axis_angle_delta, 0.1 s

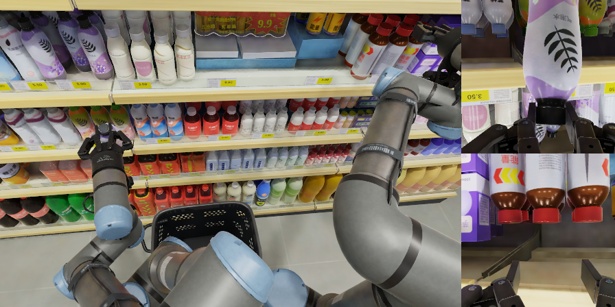R 547 -634 244, 96 -17 -25, 17 99 0, 63. L 443 263 -2, 97 23 -8, -23 97 -1, 30. Camera -80 5 619, 55 -12 -82, -11 -99 7

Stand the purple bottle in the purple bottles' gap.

right rotation: 0.77 -0.58 -0.24 0.1
left position: -0.1 1.9 6.5; rotation: 0.44 -0.90 -0.06 6.3; gripper: 0.0
